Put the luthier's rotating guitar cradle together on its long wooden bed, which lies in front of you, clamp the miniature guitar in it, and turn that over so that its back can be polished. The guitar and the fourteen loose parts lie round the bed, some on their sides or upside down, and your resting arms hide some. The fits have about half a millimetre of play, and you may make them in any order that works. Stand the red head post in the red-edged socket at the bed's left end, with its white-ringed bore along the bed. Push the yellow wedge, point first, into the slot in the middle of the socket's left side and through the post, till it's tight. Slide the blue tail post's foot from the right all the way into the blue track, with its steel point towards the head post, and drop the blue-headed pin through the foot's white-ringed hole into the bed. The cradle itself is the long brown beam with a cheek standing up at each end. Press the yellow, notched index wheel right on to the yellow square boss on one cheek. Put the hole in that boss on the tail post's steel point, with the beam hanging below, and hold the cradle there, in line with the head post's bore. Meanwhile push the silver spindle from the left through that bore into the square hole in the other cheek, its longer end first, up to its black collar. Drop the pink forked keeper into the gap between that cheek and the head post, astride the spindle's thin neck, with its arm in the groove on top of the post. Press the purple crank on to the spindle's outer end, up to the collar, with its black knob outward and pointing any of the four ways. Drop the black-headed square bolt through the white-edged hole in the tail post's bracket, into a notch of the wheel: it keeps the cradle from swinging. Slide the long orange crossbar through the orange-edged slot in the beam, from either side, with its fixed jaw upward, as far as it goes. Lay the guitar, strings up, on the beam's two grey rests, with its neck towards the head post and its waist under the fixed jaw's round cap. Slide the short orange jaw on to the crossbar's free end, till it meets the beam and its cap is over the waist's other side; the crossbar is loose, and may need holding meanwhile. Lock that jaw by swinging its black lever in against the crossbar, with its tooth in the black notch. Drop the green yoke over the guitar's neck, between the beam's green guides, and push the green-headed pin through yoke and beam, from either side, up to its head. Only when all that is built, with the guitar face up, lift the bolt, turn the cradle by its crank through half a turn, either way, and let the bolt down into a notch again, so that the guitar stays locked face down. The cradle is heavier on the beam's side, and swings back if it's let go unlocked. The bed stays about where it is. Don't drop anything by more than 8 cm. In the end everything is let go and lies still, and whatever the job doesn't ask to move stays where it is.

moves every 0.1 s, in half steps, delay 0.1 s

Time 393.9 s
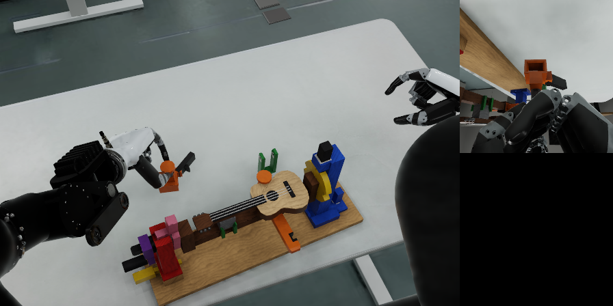C554 R567656392401512491490489599049e649612317 L471683377572568510488498599025e435600295

R478494497498492499500 L505480497501506498490
R474494496497490497500 L508476494501510498490
R468490494499490497500 L510470495503512499490
R470490495499490497500 L510470495503510499490
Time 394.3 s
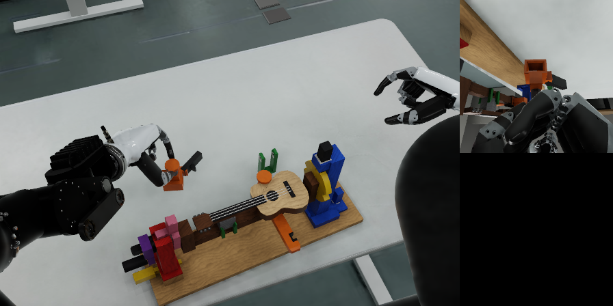C554 R562656391402513485483491598049e648613319 L473679376574567505495498600025e434598294

R469492492497488497500 L508472494503510499490
R470492495499490497500 L510472495503510499490
R476492497498492499500 L505476497503508499490
R477494495498492499500 L508476496503508499490
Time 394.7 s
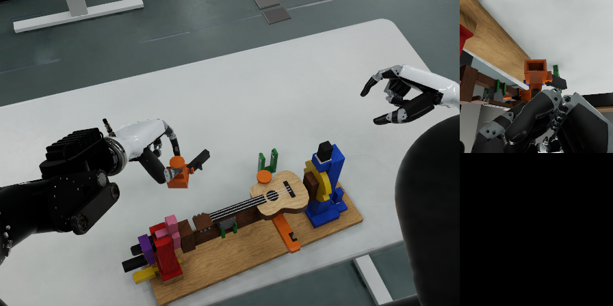C554 R557654389404515477476493597049e646613322 L476675374574567499503498600025e434596293

R474492496498490499500 L508476496503508499490
R471492493496490499500 L510474495503510497490
R468490494496490499500 L511476493501510496490
R469490492497490501500 L511476493501510496490
